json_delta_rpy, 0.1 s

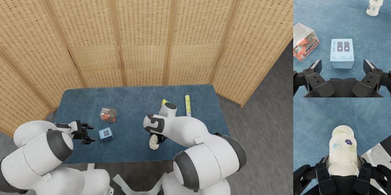R 288 -115 118, -23 25 -94, -73 -69 0, 54. L 335 303 129, 24 -67 -71, -94 -34 0, 85. Camera -103 -50 1185, 57 -2 -82, -3 -100 0

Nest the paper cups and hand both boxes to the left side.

{"right": {"position": {"x": -0.1, "y": 0.0, "z": -2.7}, "grip": 0.17}, "left": {"grip": 1.00}}
